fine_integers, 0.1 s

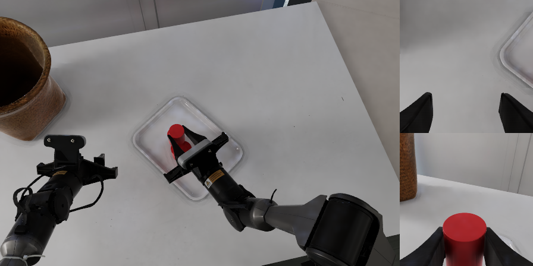R 369 -11 151, 89 42 -18, 43 -90 0, 34. L 363 200 136, 61 -16 -77, -26 -96 0, 60. Camera 83 -1 901, 35 -7 -93, -20 -98 0
36899,-1133,15056,-21654,-4875,-18062,3371,36334,20028,13561,28541,-3832,10211,6004

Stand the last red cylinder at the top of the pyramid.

36876,-1107,14378,-21674,-4876,-18039,0,36322,20019,13538,28551,-3853,10218,6076
